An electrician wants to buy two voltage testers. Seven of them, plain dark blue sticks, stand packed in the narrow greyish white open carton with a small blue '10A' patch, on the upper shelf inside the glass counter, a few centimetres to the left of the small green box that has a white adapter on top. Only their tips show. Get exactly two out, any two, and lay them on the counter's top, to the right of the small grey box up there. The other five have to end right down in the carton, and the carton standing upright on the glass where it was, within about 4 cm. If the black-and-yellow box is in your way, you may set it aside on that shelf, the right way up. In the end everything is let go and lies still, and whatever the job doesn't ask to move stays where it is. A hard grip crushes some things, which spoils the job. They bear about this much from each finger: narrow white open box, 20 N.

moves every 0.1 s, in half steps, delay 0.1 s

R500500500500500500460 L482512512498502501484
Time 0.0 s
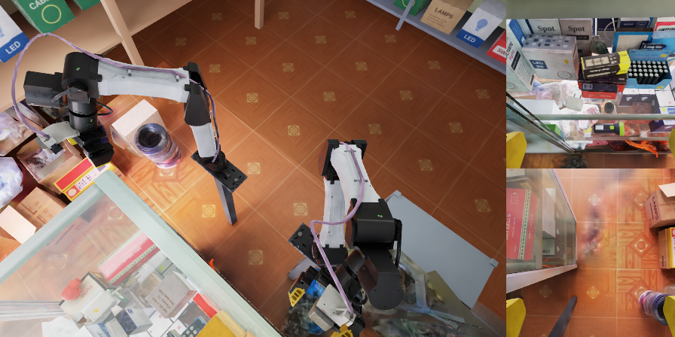C566 R385673338468587464425500566094 L524676243446555437424499565094

R500500500500500500460 L463524524495502503484
R500500500500500500460 L447534537493502507491
R500500500500500500460 L449532531489494509500
R500500500500500500468 L454526518489484512500
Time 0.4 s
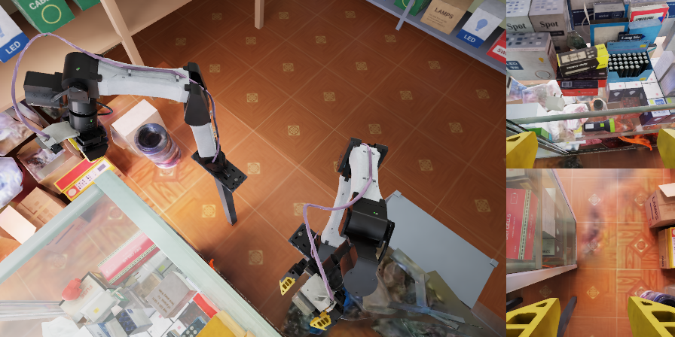C566 R385673338468587464425500566036 L515682251439555443432500573079

R500500500500500500488 L473512496489476512500
L478508488488468515500
L474508489488466518500
L455518508486476519500
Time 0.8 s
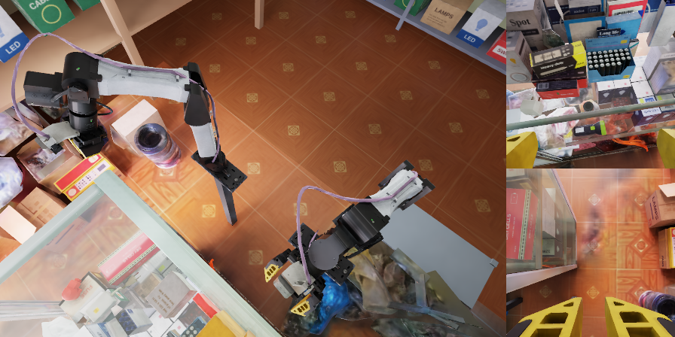C566 R385673338468587464425500566015 L507688257436553445435501576079

L468510499489474519500
L468508495489470519500
L460510497490472521500
L445524514489482519500
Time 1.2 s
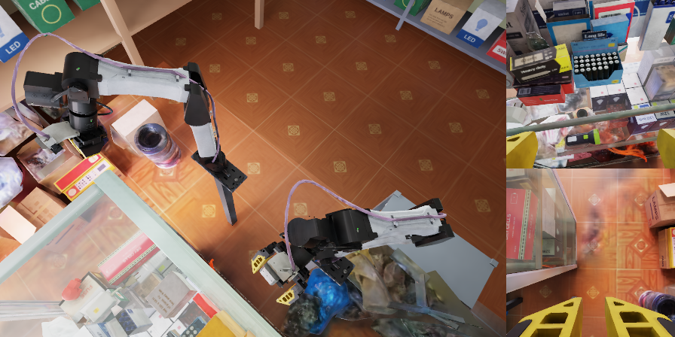C566 R385673338468587464425500566015 L499693262435548442434502575079

L456518509490482518500
L452512507491482520500
L444508510491484523500
L433520518491490523500
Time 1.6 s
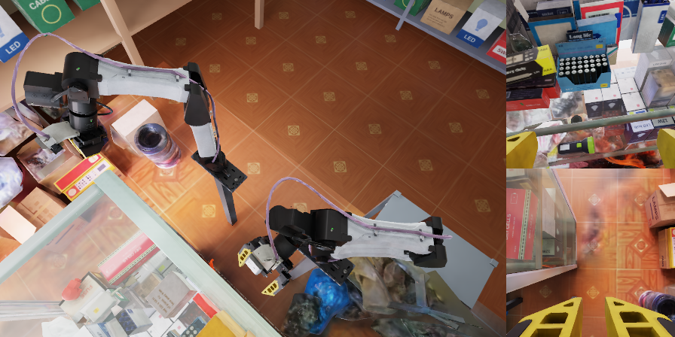C566 R385673338468587464425500566015 L491700266434544439433503574079

L445516514491492520500
L441508508494492523500
L431502504493492526500
L418508506492494524500
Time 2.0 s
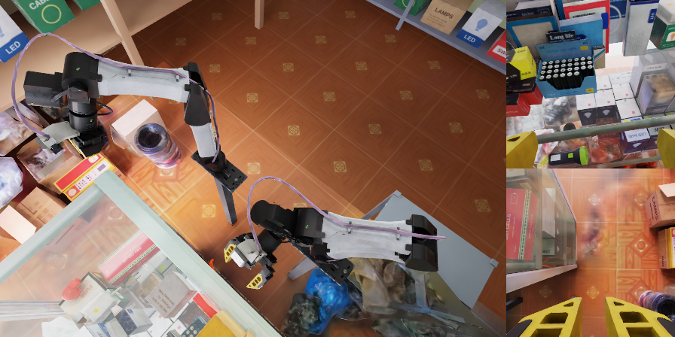C566 R385673338468587464425500566015 L481706270433539437432504573079

L434508505493496519500
L431500497491498520500
L427492488492498524500
L415498483491498523500
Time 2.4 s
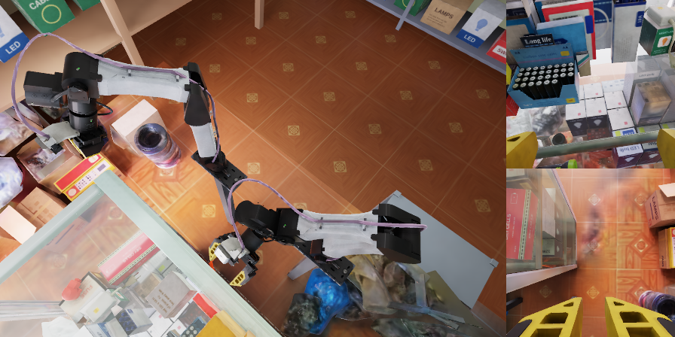C566 R385673338468587464425500566015 L470711271432535435432504573079

L434498486492500517500
L430490484493502519500
L421482477495502522500
L408488469494502520500
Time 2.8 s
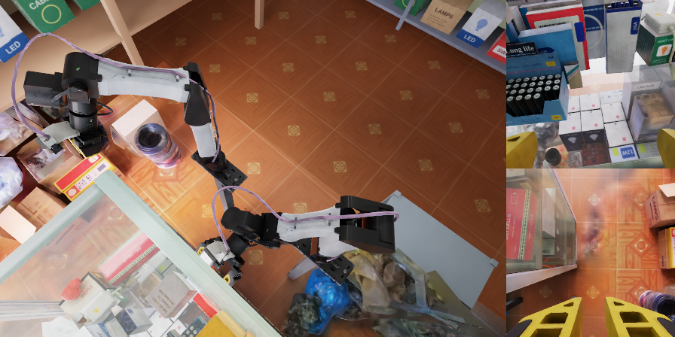C566 R385673338468587464425500566015 L460716268432530433431505572079

L424482478496502519500
L424478478494504520500
L419478474494504520500
L408488465493504519500
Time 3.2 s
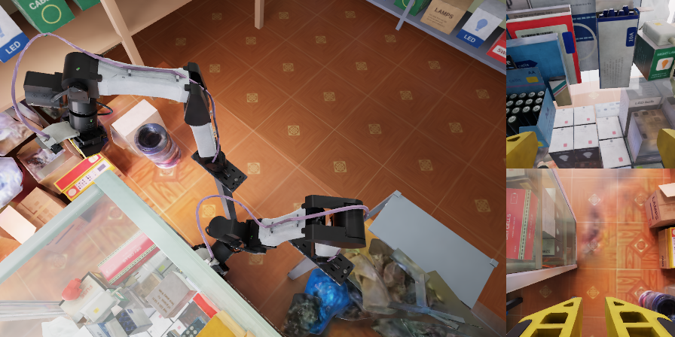C566 R385673338468587464425500566015 L449718264431526432431504572079

L429488472494504513500
L431486475493504514500
L433484477494504516500
L429492472494502513500
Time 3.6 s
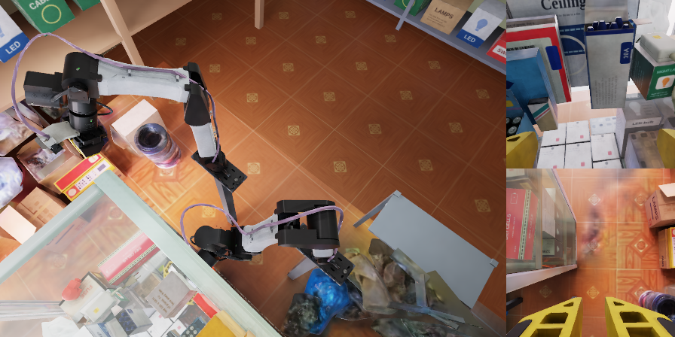C566 R385673338468587464425500566015 L438719259430521432431503572079

L440496474495502510500
L454494480495502510500
L461492485495502508500
L467494486495502508500
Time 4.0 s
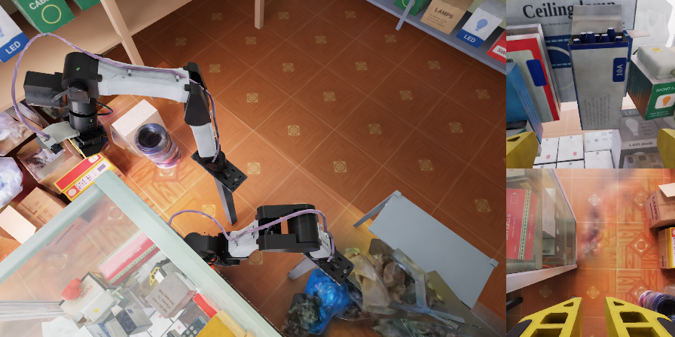C566 R385673338468587464425500566015 L430720256429518432431502572079

L470494486497502507500
L472496487497502507500
L475498488
L475498488
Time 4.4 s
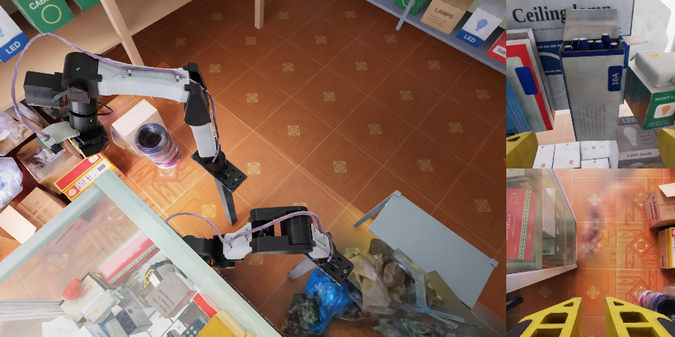C566 R385673338468587464425500566015 L426720254429516432431502572079

L475498488
L481498489
L486498493
L491500494
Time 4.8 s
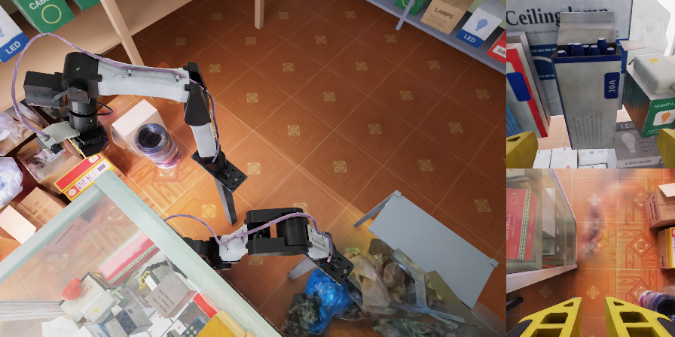C566 R385673338468587464425500566015 L424720253428515432431501573079

L491498494
L491498494
L491498494
L494500494
L496498498
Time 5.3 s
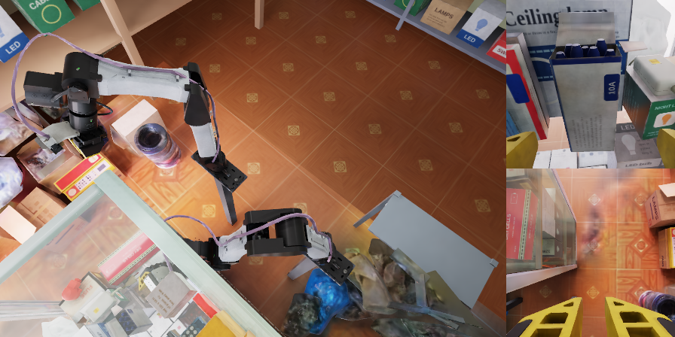C566 R385673338468587464425500566015 L423720253428515432431501573079

hold
hold
hold
hold
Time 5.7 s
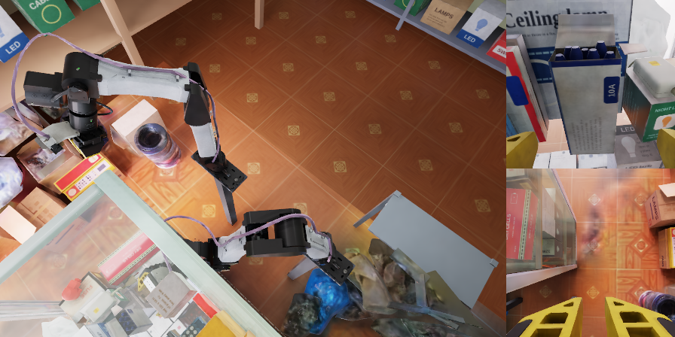C566 R385673338468587464425500566015 L423720252428514432432501573079

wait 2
L492502484494500506495
L485502467489500509495
L476502459489500512494
L474498460490500511495
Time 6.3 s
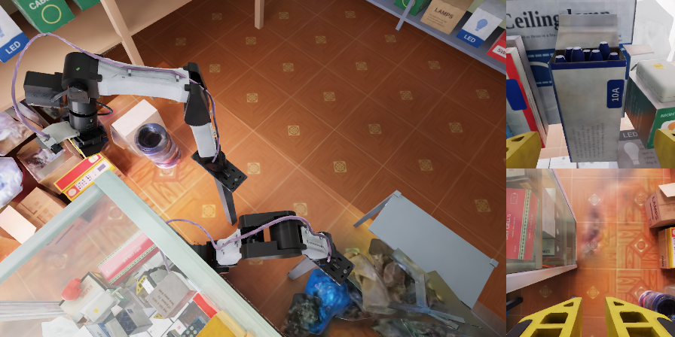C566 R385673338468587464425500566015 L421722249428511431431501572074

L473488473490502511500
L476486485492502510500
L481492489494502506500
L485498491
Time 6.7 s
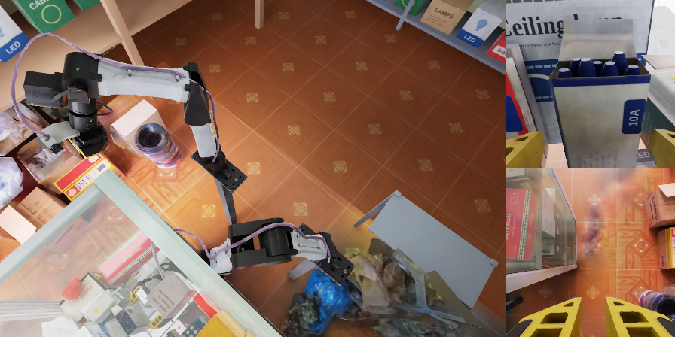C566 R385673338468587464425500566015 L417721244428505431431501572070

L488500489498502504500
L488502489
L487504487
L488504489498502501500
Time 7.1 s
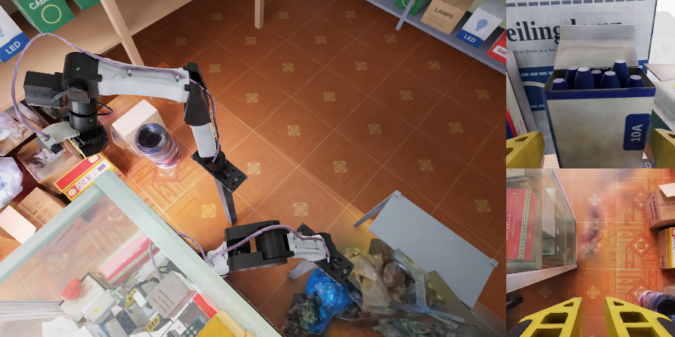C566 R385673338468587464425500566015 L415721242428502431431501572070

L491502494498502501495
L496504498497502499495
L498504501499502498494
L498502501500500500494
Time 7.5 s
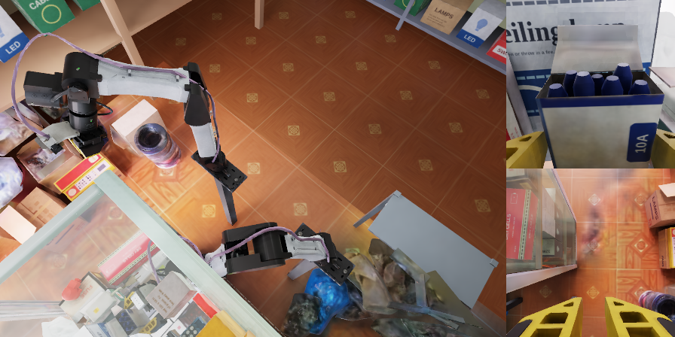C566 R385673338468587464425500566015 L413721241428501431431501572065

L500502500500500500494
L500502500500500500494
L501502502500500500494
L501504502500500500494
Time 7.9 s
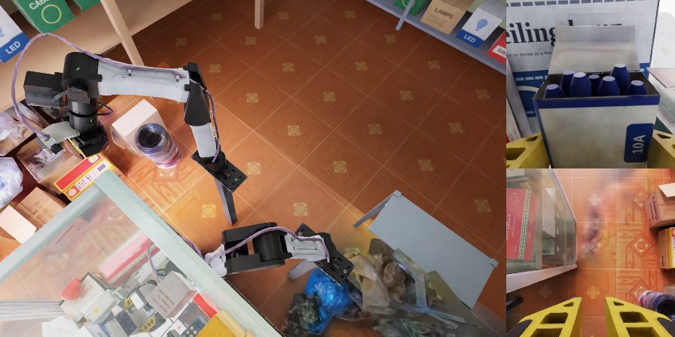C566 R385673338468587464425500566015 L413721241427501431431501573058

L500502500500500500495
L501502502500500500495
L501502502500500500507
L501502502
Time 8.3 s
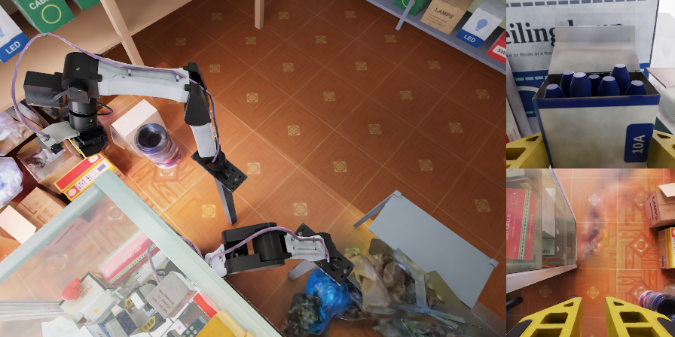C566 R385673338468587464425500566015 L413721241427501431431501573058

L500502500
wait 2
L500478500
L500454500
L508428502499500496500
L515400505497500495500
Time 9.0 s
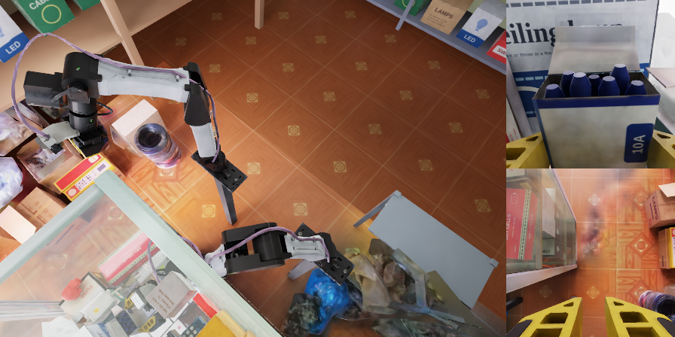C566 R385673338468587464425500566015 L413721241427502431431502573058

L518386505
L542400513489500498500
L566430521482500490500
L587456527478500481500
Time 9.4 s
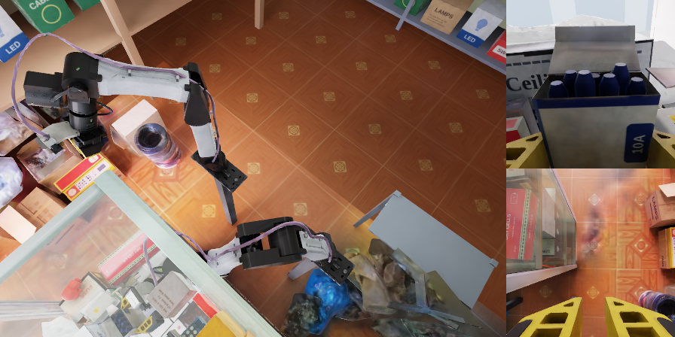C566 R385673338468587464425500566015 L417710242427503431432506573058

L564458521482500488500
R514494500499500503500 L561446525478500493500
R529490498500500507500 L568440527477500494500
R542484499499500510500 L587444532473500491500
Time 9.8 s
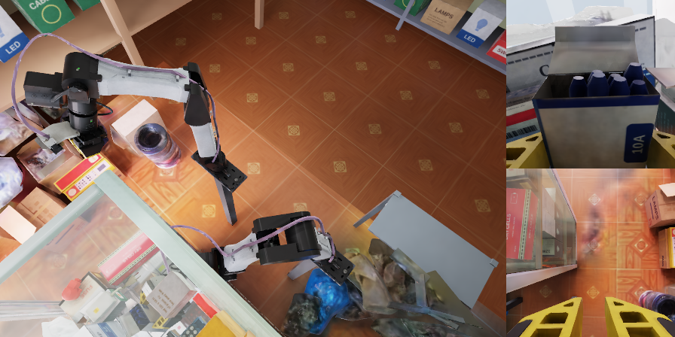C566 R386674338468588464425500566015 L428711244427507432434521573058

R538478499499502513500 L566440521477498498500
R554472498496502519500 L562434519477498501500
R567478497495502522500 L568438520476498499500
R583478499495502525500 L585444528475498495500
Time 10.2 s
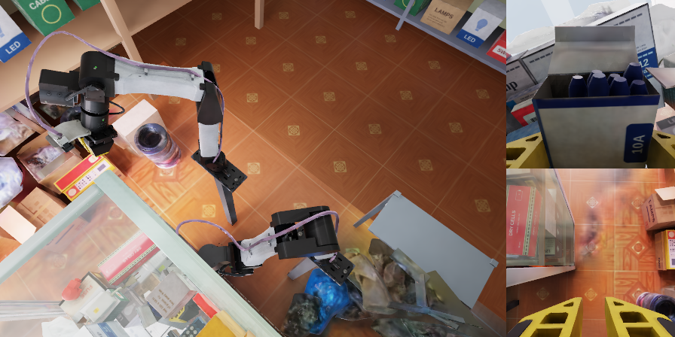C566 R393672338463586464425496566015 L439710248427507432438535571058

R564472499495502522500 L569444522478498500500
R562478496493500522500 L565444520478498500500
R560492490491498520500 L570450519476498496500
R575502487490498518500 L585456524476498492500
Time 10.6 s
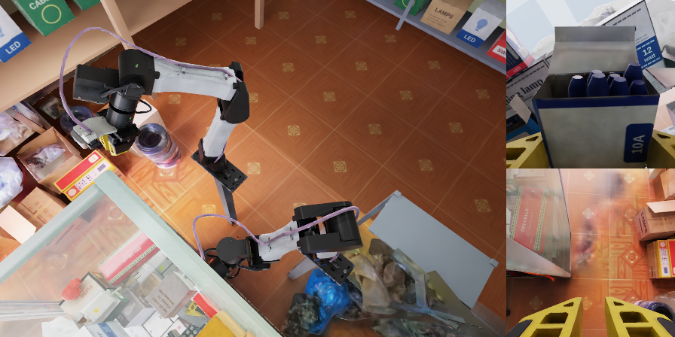C566 R405670338455580461425489565015 L450707252426506433442546567058

R562492489490498518500 L568458520478498495500
R556484476488496515500 L564462518480498494500
R551488462485490507500 L564470518478500488500
R557492449485486503500 L575474523477502484500
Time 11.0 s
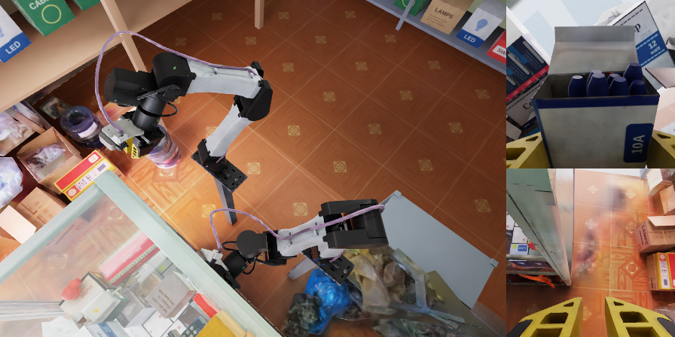C566 R419669335450574455422485561015 L460703255426503433446556562058

R541494464488494500500 L560474516481502489500
R538488459489494498500 L553478516482506488500
R534484449490492492500 L550486515481510481500
R540480436489486490500 L554486520480516480500
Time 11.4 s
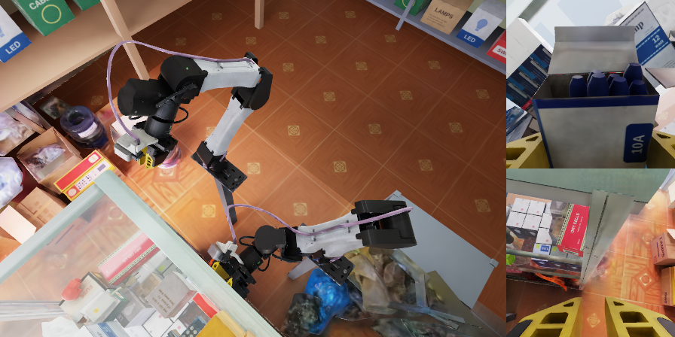C566 R428669327458573446415489552015 L469699257425500434450565558058

R543474434490486488500 L547480522480520480500
R545472437491488487500 L537488524480524477500
R552470440491488487500 L532498520481526474500
R536476460493494490500 L521508517485522477500
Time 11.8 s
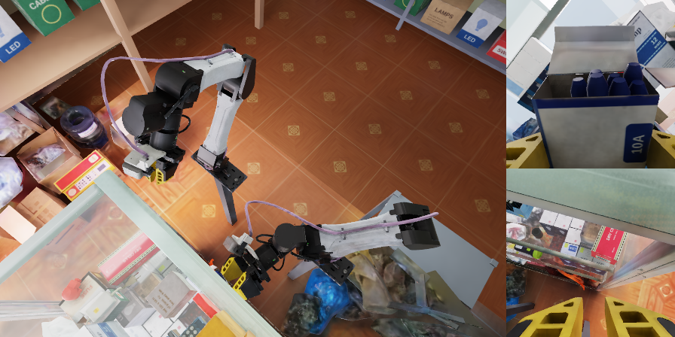C566 R437667315472575440408497539015 L477693260419498441458573554058

R543480467496494491500 L516506518486524478500
R553480468496492491500 L513496520488526482500
R569478460497486488500 L518486520486528483500
R551480469496492491500 L513474520489526490500
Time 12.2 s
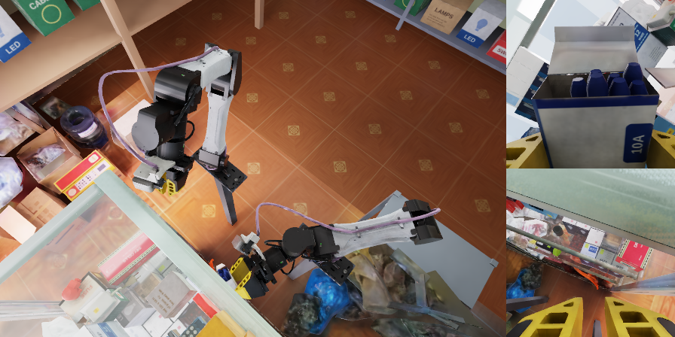C566 R446665308483576437404502529015 L481696260415505448473580553058

R550484475498496489500 L511460524488528493500
R559486476499494491500 L512456526488532496500
R575482475498488489500 L514460525487534492500
R557478482497494492500 L512462526488530496500
